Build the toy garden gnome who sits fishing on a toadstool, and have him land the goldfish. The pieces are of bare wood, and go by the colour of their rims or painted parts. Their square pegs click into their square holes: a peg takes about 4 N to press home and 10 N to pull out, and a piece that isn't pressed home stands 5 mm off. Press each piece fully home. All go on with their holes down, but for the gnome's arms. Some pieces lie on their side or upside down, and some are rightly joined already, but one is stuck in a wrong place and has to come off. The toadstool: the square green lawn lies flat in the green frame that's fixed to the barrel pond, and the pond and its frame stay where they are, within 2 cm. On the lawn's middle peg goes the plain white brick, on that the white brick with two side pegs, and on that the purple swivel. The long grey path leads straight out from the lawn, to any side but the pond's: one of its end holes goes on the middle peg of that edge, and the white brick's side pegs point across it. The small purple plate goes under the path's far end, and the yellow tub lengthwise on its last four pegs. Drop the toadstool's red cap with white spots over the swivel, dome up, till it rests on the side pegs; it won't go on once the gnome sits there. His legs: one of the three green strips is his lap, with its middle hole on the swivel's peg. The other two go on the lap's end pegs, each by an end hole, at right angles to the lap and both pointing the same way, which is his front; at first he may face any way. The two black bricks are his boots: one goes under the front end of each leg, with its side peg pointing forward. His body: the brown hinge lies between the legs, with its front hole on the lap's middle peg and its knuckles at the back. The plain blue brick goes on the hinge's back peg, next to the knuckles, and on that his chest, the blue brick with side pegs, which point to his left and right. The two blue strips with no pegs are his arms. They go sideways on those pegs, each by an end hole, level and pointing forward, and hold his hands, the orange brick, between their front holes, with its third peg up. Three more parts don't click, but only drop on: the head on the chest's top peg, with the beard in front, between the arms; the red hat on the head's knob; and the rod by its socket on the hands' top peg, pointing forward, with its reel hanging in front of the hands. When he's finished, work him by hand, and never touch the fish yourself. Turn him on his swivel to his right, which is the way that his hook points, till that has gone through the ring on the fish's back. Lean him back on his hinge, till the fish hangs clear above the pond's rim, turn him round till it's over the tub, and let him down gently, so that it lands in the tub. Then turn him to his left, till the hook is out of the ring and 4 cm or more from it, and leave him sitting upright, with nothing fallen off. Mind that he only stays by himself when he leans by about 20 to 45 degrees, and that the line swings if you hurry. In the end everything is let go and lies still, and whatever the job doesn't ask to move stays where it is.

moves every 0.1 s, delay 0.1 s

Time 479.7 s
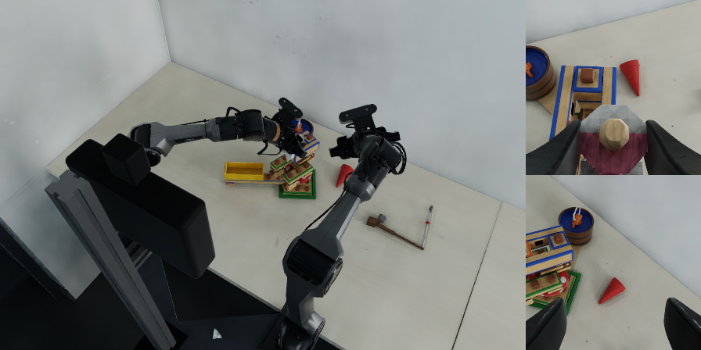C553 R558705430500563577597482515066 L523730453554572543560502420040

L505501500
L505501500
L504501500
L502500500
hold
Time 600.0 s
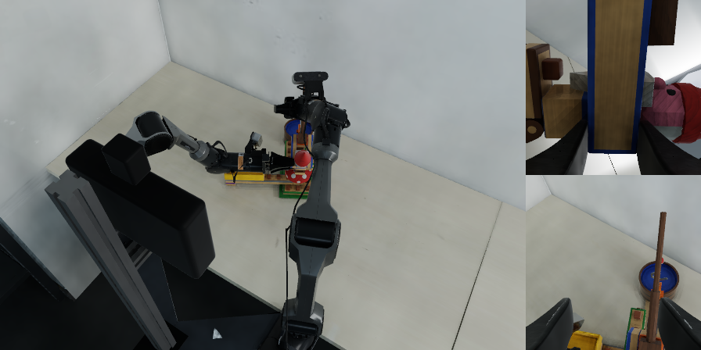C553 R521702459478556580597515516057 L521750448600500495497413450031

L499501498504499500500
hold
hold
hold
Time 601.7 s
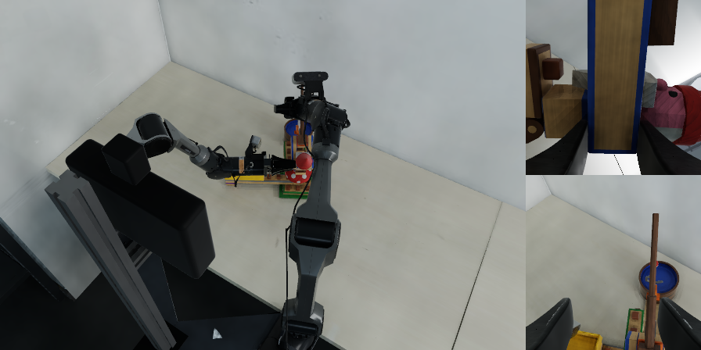C553 R521702459478556580597515516057 L522750447600499502501416446031

L507499499499487500500
L508500499499486500500
L509500499499485500500
L510500499499484500500
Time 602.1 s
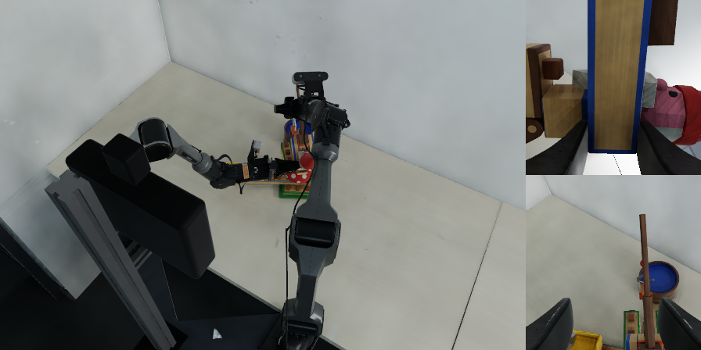C553 R521702459478556580597515516057 L524750447599500517509416447031

L511499500499484500500
L511499500500484500500
L511500501500485500500
L511499501500485499500
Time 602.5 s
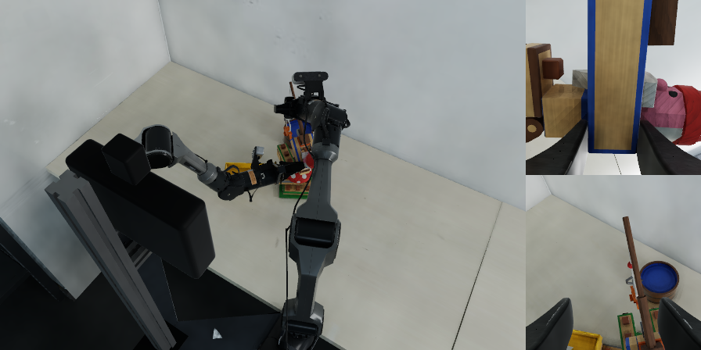C553 R521702459478556580597515516057 L527750446594500534518416450031

L511499501500484499500
L510499502500484499500
L510499502500484499500
L510499503500484499500
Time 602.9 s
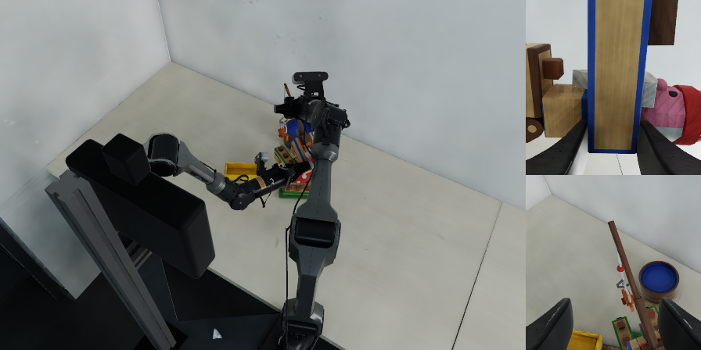C553 R521702459478556580597515516057 L530750447587500550527416454031

L509499503500484499500
L509499503500485499500
L508499503500485499500
L507499503500487499500
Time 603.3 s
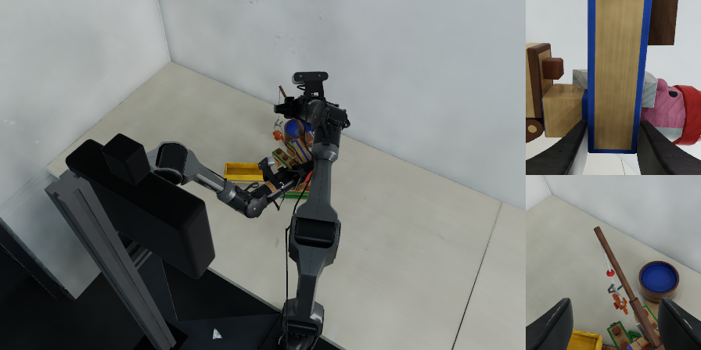C553 R521702459478556580597515516057 L533750448577501564535415459031

L506499503500488499500
L505499502500490499500
L504499502501492499500
L502499501501494499500
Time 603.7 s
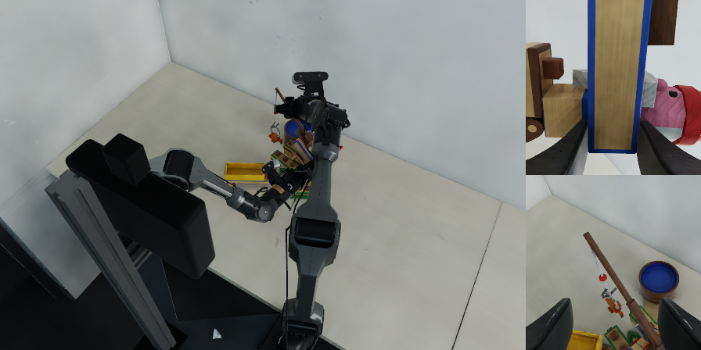C553 R521702459478556580597515516057 L535750449568501573540415464031

L502499501501495499500
L501499500501497499500
hold
hold
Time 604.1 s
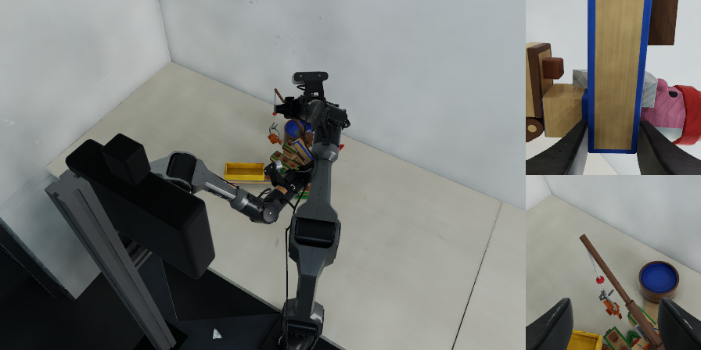C553 R521702459478556580597515516057 L536750449565501576541415466031

hold
hold
hold
hold
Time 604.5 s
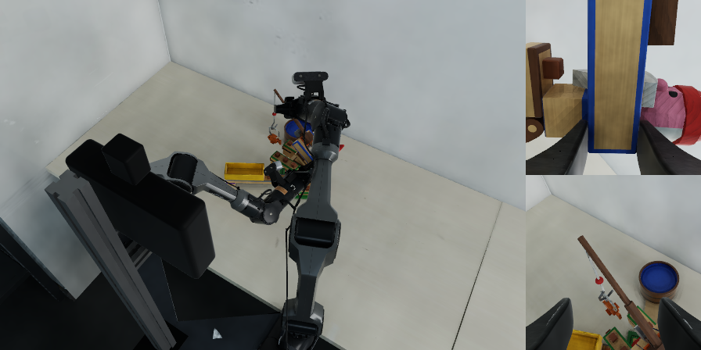C553 R521702459478556580597515516057 L536750449565500576541416466031

hold
hold
L500499500500500500519
L500499500500500500519
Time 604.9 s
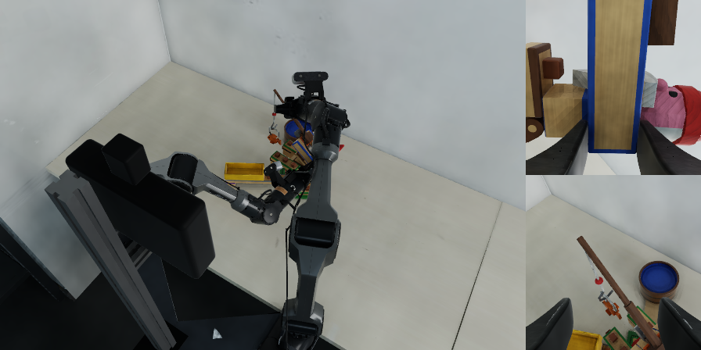C553 R521702459478556580597515516057 L536750449564500576541416466034

L501499500500500500512
hold
hold
hold
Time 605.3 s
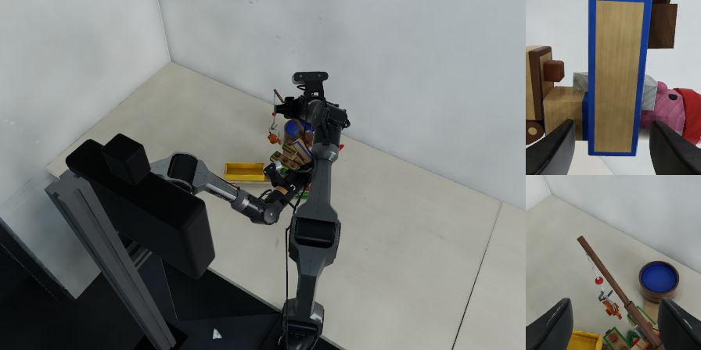C553 R521702459478556580597515516057 L536750449564500577541415466049

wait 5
L493501490
L485502481
L473501475498501504500
L464497475496501506500
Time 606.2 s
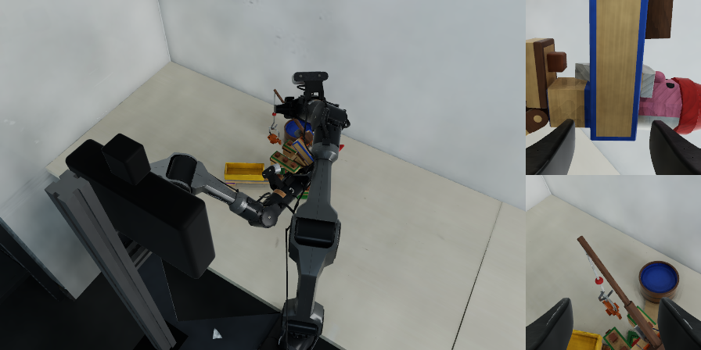C553 R521702459478556580597515516057 L534751446565501576542416465049

L470494485496501505500
L471487501502500505509
L469482512506501505509
L465479518509502506505
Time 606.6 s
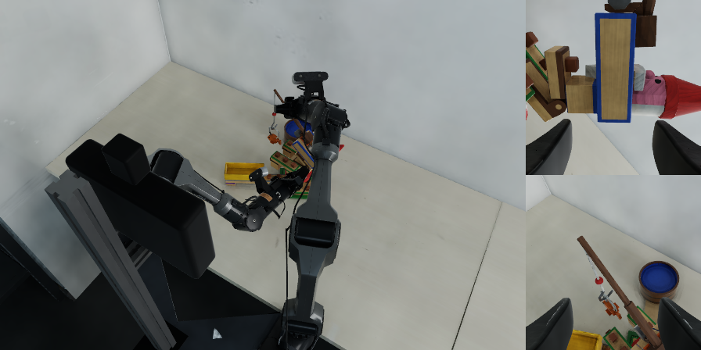C553 R521702459478556580597515516057 L524749441566506575546418466055

L475482514508502504500
L476481517510503504500
L474479519512504505500
L470477522514505506500
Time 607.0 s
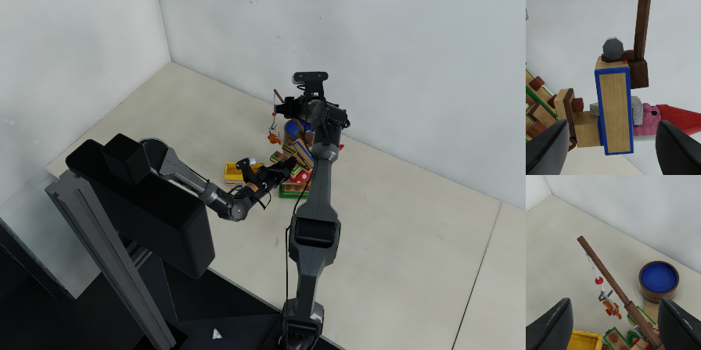C553 R521702459478556580597515516057 L516742446568503574550424458058

L470476525516506506500
L471477526517506506500
L475481523516506506500
L473482521517507507500
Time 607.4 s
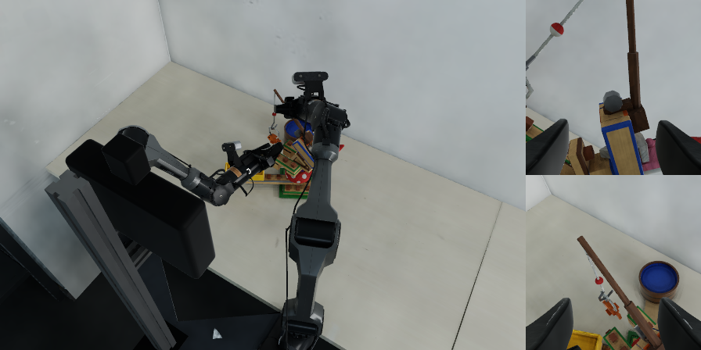C553 R521702459478556580597515516057 L506734455572495570551436443058

L470483520519508508500
L477489514514506507500
L477492513515506508500
L476494514517506509500
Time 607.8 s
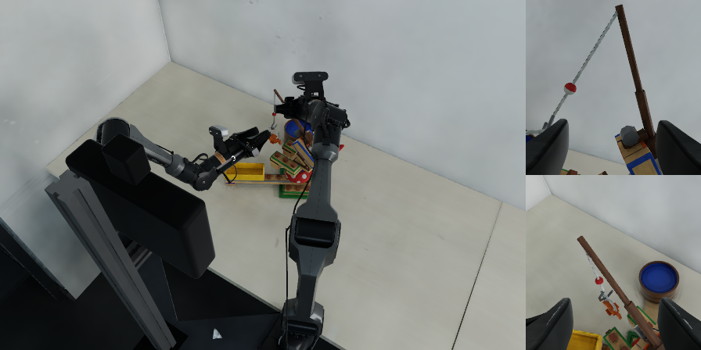C553 R521702459478556580597515516057 L498729462577489563551451429058

R485503497504497499500 L473498514519507511500
R471505493508494499500 L473500512519507512500
R471503494508494499500 L481501505513506510500
R466501496513494498500 L481506503512506511500
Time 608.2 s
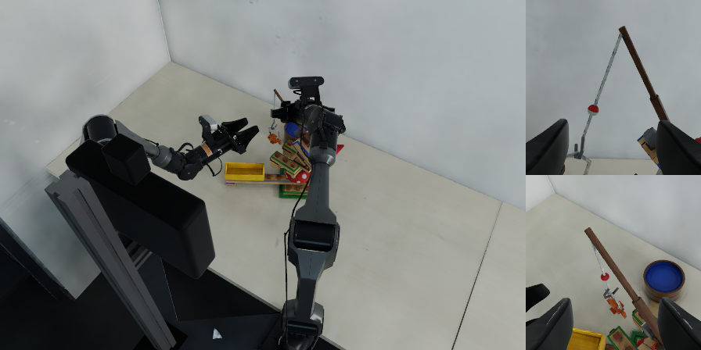C553 R517705459476555580597515519057 L490727467582486556551472418058

R463502498517495497500 L478510502513507513500
R472501499514496497500 L482510501510505511500
R474505500515498496500 L482513500511506513500
R476508499516501494500 L479517501511506515500
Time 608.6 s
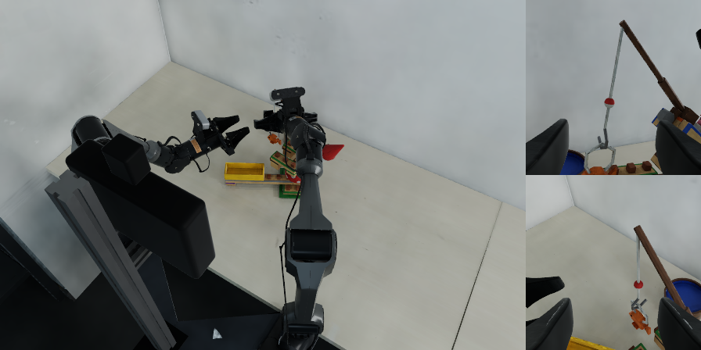C553 R507709458472545585596510526057 L484729469587489549548489413058

R479515498517504491500 L474524502513507518500
R484520497516507488500 L474529499513508520500
R495523494514511485500 L474533498511509521500
R502525492512513483500 L473535498510509522500
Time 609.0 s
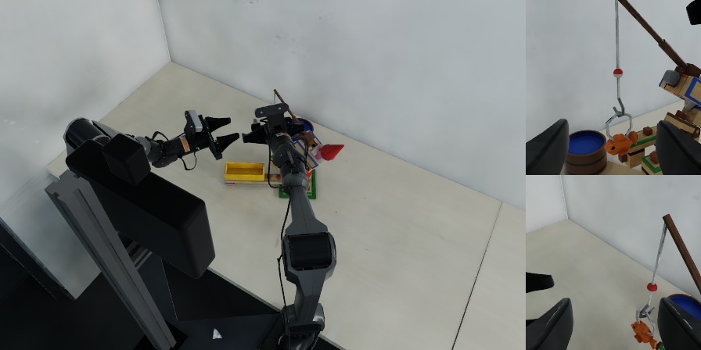C553 R500717458479533592597497523057 L476735470591500541541511409058

R509525489509514482500 L471537500509509523500
R512524488507514481500 L471538501508509523500
R510514491505510486500 L480528499504506516500
R511513490503510486500 L479525504503506515500
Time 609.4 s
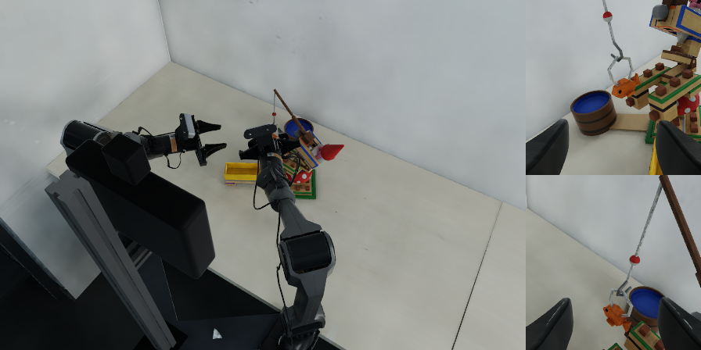C553 R503726455499528596597477508057 L467746471593518533527530408058

R512517489501510484500 L475525510504505517500
R510516490500508486500 L479520510503504513500
R511518489499509485500 L489514505501502508500
R512519488499510483500 L496507501498500503500
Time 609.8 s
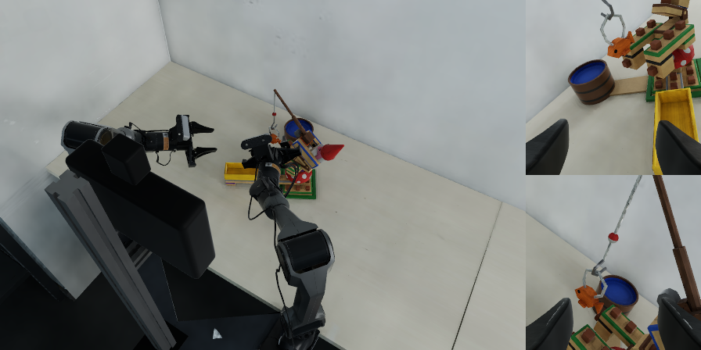C553 R507731452513525596593463497057 L461752473591530529516539409058

R515520485498511480500 L498503501
R517520484497512478500 L498502501
R517517484496512478500 L499501501
R516515484496512478500 L499501501
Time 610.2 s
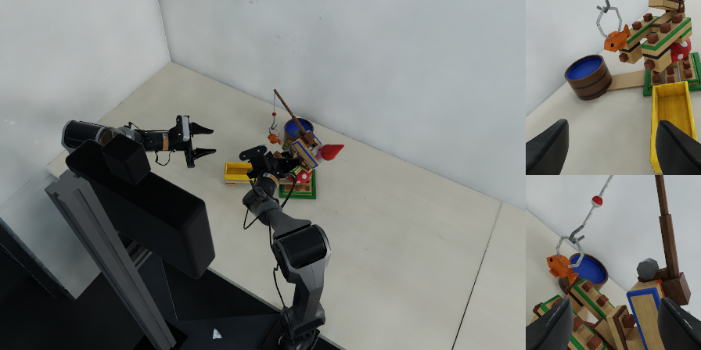C553 R512737447530523593583445487057 L460753473591532528515539409058

R515513485496512478500
R514511486496512477500
R511510493496511478500
R508509499496511479500
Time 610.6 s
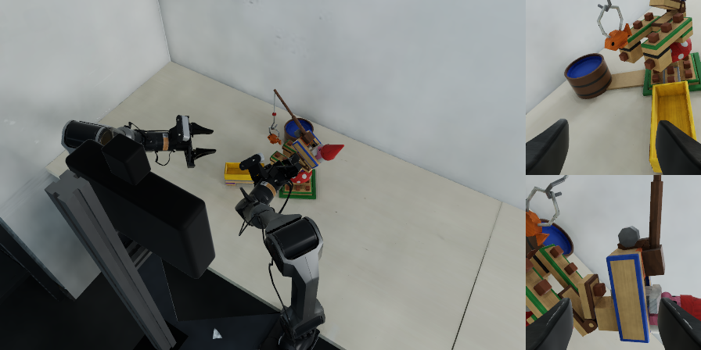C553 R517741443547518586565427480057 L460753473590532528515538409058

R504506502497507485500
R503500504500504491500
R503497506502501496500
R503496507502501497500
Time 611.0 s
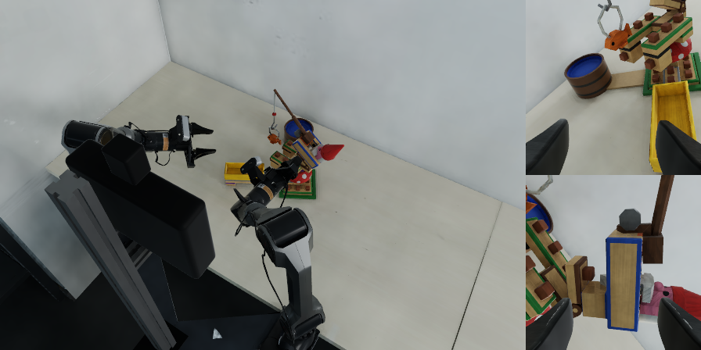C553 R520744443556513582551417478057 L460753473590532528515537409058

R504495508503501498500
R505495508503501497500
R505495508503500497500
R503495506503500498500
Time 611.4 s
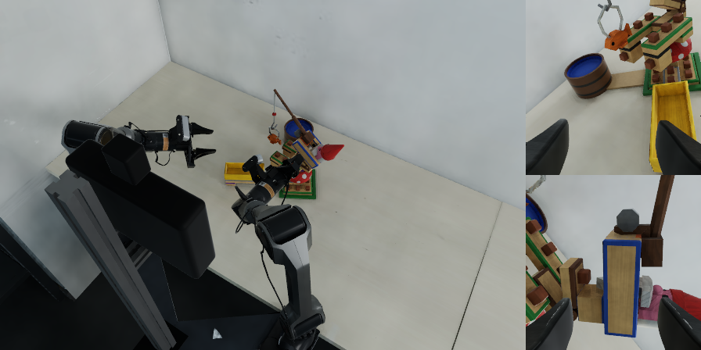C553 R521744445558511581549416476057 L460753473590532528515537409058

R500495504
R499495503
R498496502
R499496502
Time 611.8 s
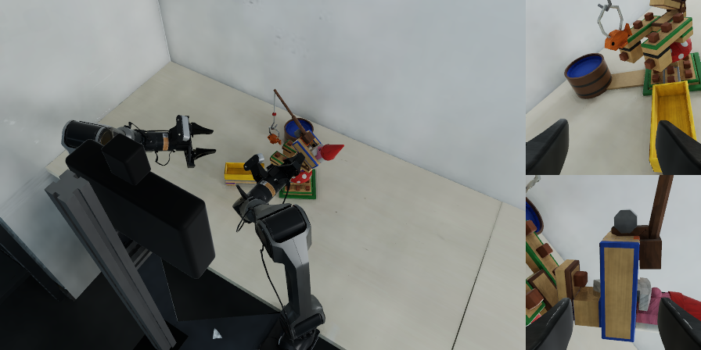C553 R522744446558510581549416476057 L460753473590532528515537409058

R499496502
R499496502
R499498501
hold
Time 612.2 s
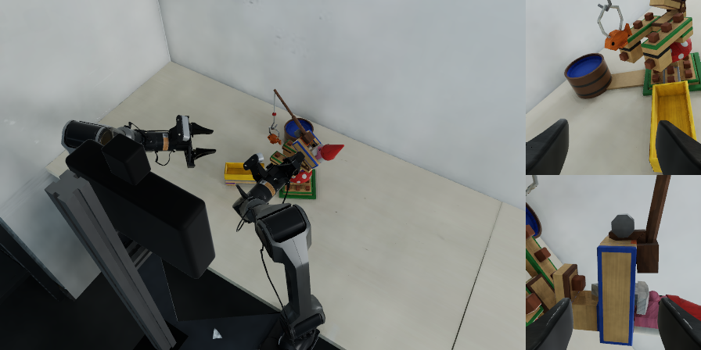C553 R522743446558509581548416475057 L460753473590532528515537409058

hold
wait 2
R504500507501501499500
R507500513501501497500
R507500512501501497500
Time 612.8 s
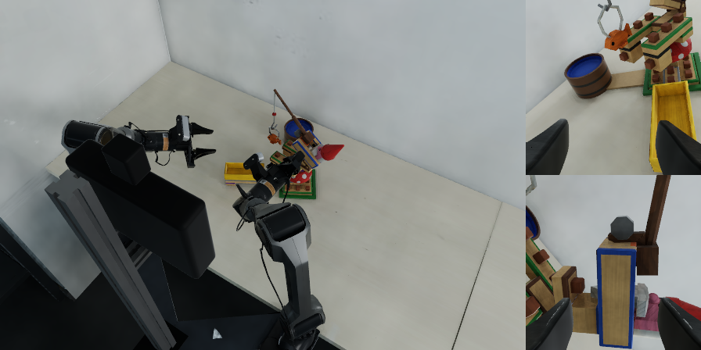C553 R522743448558508581548416474057 L460753473590532528515537409058

R507500510
R506500508
R506500509
R505501509
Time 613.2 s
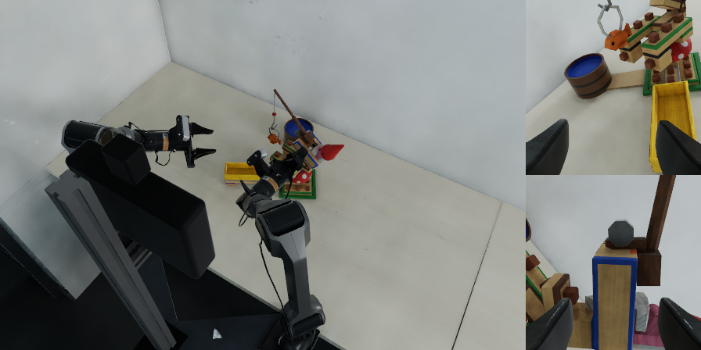C553 R525743451560505580545415472057 L460753473590532528515537409058

R503502507
R503503507
R503503507
R502503507
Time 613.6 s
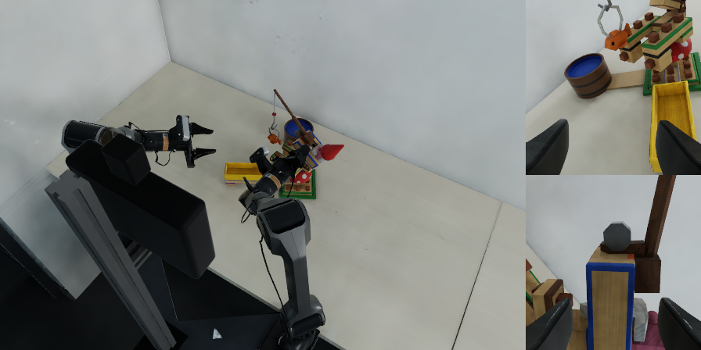C553 R527742453560505580545415471057 L460753473590532528515537409058

R501503506
R501503505
R500503503499499501495
R499503502499499501495
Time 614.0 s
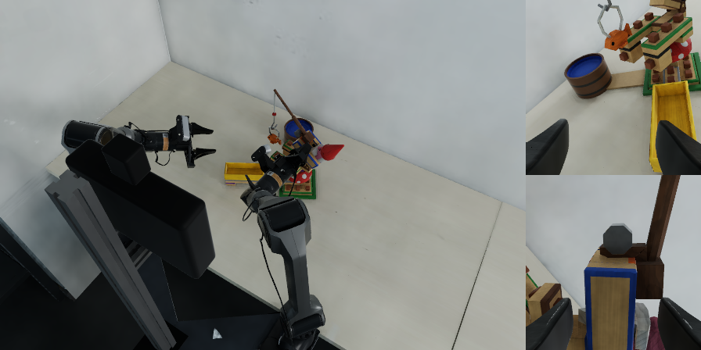C553 R528742455560505580545415471057 L460753473590532528515537409058

R499503502499499501490
R499502502499499501490
R499502501499499501490
R499502501499499501492
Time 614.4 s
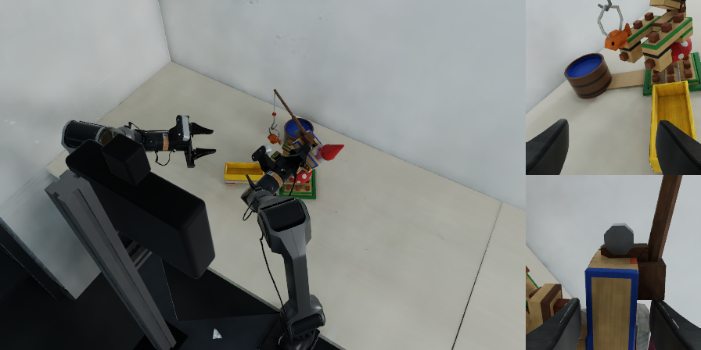C553 R528743455560505580545415472044 L460753473590532528515537409058

R499501501500499501495
hold
hold
hold
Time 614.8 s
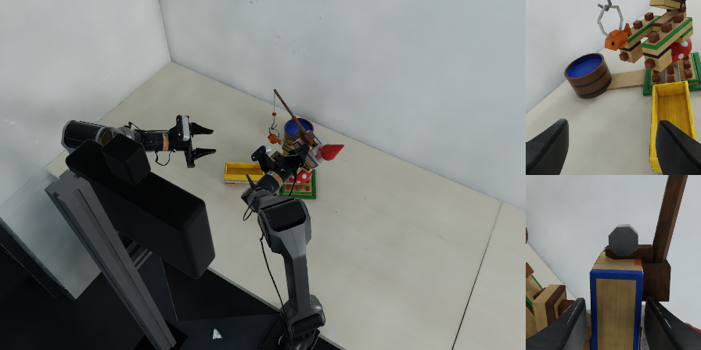C553 R527743455559506581546416473039 L460753473590532528515537409058

hold
R500500499500500500495
R500500499500500500495
R500500499500500500490
R500500499500500500490
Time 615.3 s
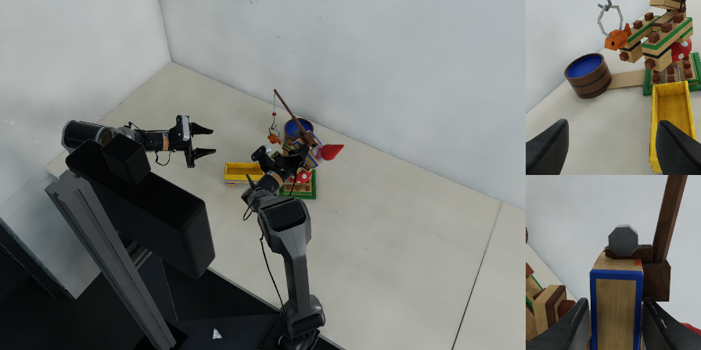C553 R527743455559506581546416472033 L460753473590532528515537409058

R500500499500500500490
R500500499500500500495
R500500499500500500495
R500500499500500500495
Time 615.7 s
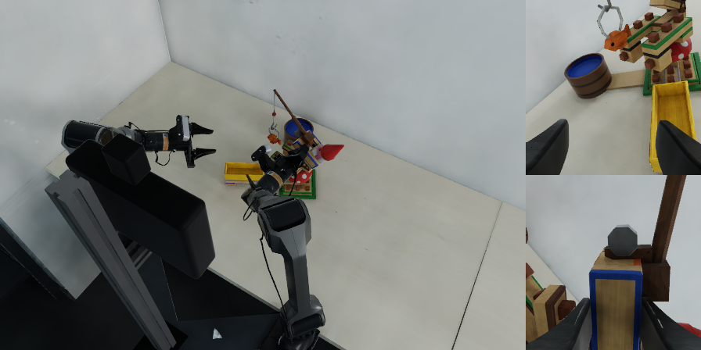C553 R527743455559506581546416472031 L460753473590532528515537409058

R500501499499500500505
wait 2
R500500500
R501500500500498500500
R501500500500496499500
R502500500500494499500
R503500501500491500500
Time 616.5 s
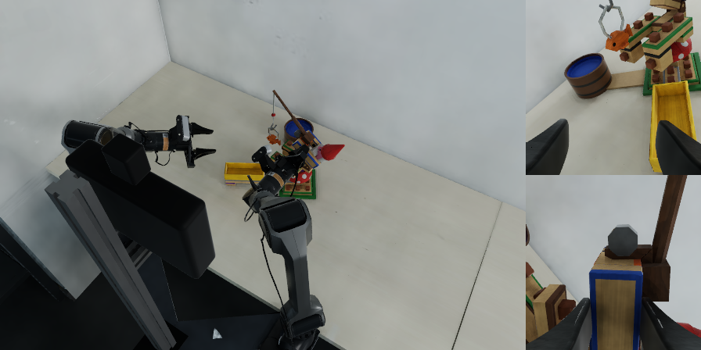C553 R528743455557506582547415474031 L460753473590532528515537409058

R504500501500488500500
R505500502500484499500
R505499502500482499500
R505499502500480499500
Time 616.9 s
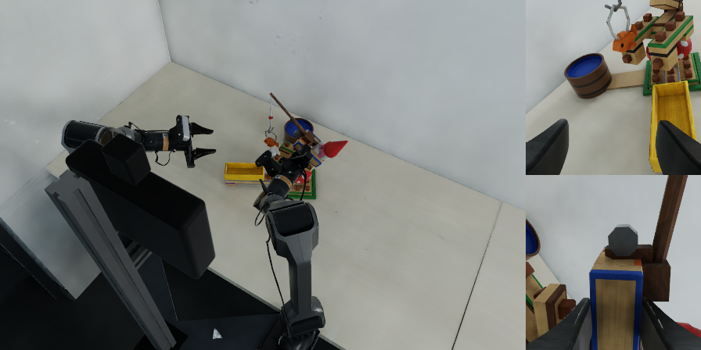C553 R529743455544506590550415481031 L460753473590532528515537409058

R506499503500479499500
R506499503500478499500
R505499503500479499500
R504499503501481500500
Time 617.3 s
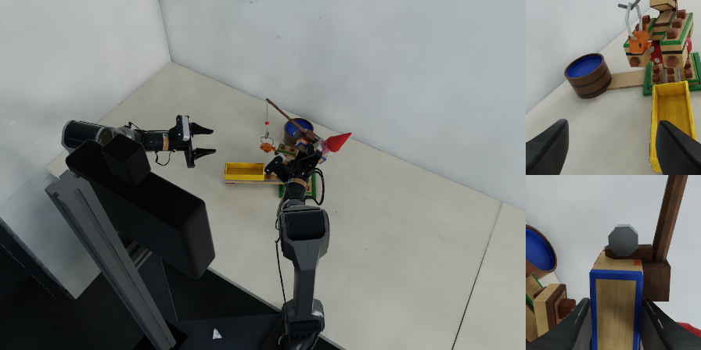C553 R531743456521506597553415494031 L460753473590532528515537409058

R504499503501484500500
R503499503500487500500
R502499504500490500500
R502499504501493500500
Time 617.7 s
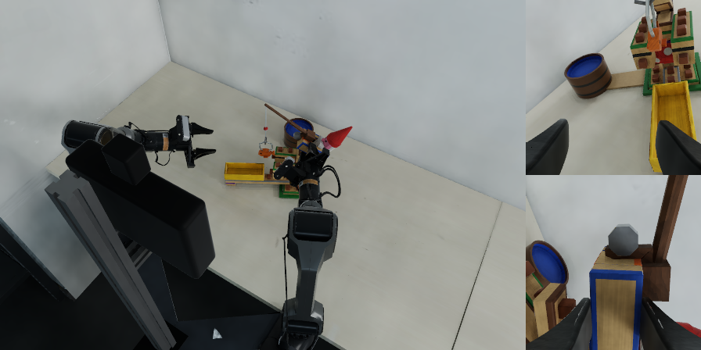C553 R532743456504506600553415503031 L460753473590532528515537409058

R502499504501495500500
R501499504501497500500
R501499503
R501499503
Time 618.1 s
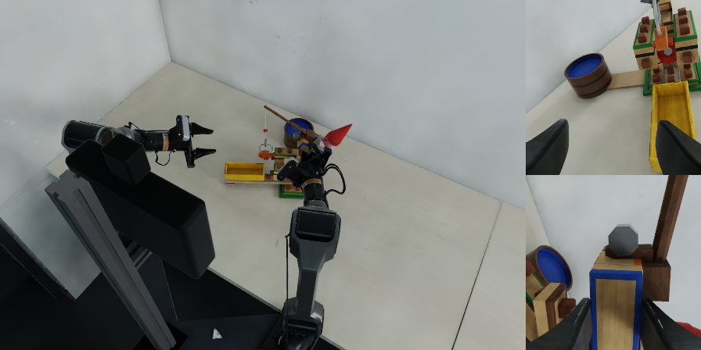C553 R532743457499507600553415506031 L460753473590532528515537409058

R501499503
R501499503
R501499502
hold
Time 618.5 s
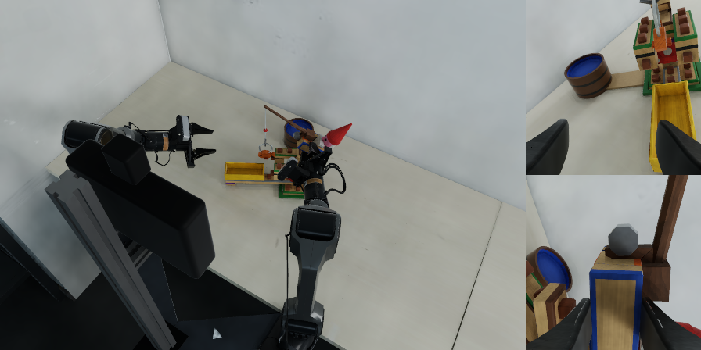C553 R532743457498506600553415506032 L460753473590532528515537409058

hold
R500499501
R499500500
R498500500500500498500
R496500500500500497500
R495501500500500495500
R494501500500500493500
